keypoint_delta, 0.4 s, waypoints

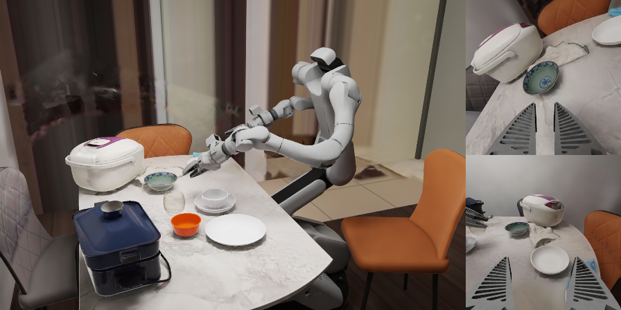R -9 658 2070, -87 38 -32, -35 -1 94, 119. L -192 701 1682, -69 61 39, 71 46 54, 34. Camera 817, 0 34 94, 100 0 0

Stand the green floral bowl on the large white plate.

R500500500498500504502500496 L470512598511520482501496513
